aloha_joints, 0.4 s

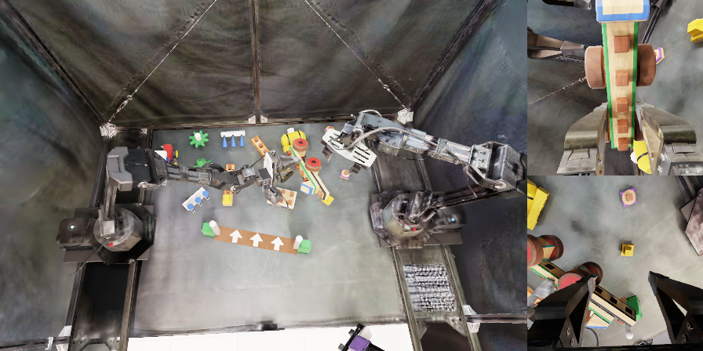R joints -28 -19 25 0 82 102, 128 -237 201, 1 2 -100, -64 -77 -3, 64. L joints 16 27 20 -2 -39 76, 170 -119 139, 27 -95 -17, -30 8 -95, 31. Camera -276 10 1033, 42 -2 -91, -5 -100 0
[0.274, 0.475, 0.356, -0.028, -0.675, 1.326, 0.47, -0.491, -0.325, 0.429, -0.007, 1.425, 1.785, 0.98]

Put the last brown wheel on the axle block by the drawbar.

[0.175, 0.213, 0.446, -0.046, -0.227, 0.743, 0.00, -0.490, -0.315, 0.437, -0.008, 1.425, 1.778, 1.00]
